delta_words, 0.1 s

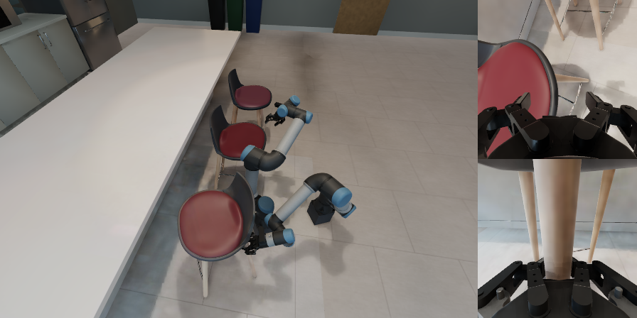R 19 1303 582, -92 39 -2, 0 6 100, 15. L 245 1072 1441, -48 85 23, 87 43 23, 85. Camera 1746, 0 71 70, 100 0 0

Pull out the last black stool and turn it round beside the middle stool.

R right 7 up 1 away 6 ccw 1 close 1 L right 0 tipaway 0 close 1
